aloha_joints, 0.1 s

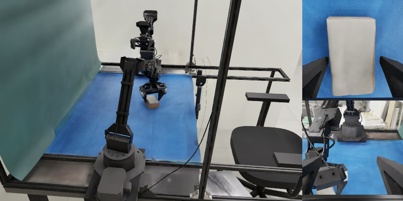R joints 0 -51 69 -1 -15 -1, -1 -178 294, 0 100 -4, 100 0 3, 73. L joints -11 31 -3 8 46 -38, -80 -38 38, 7 -21 -98, -92 -39 1, 72. Camera -200 1171 775, 9 -85 -52, -99 -10 0
[-0.194, 0.547, -0.047, 0.141, 0.809, -0.666, 0.99, 0.002, -0.898, 1.201, -0.025, -0.257, -0.015, 1.00]

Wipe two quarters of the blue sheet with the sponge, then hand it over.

[-0.191, 0.570, -0.052, 0.143, 0.814, -0.671, 0.99, 0.002, -0.898, 1.201, -0.025, -0.257, -0.015, 1.00]
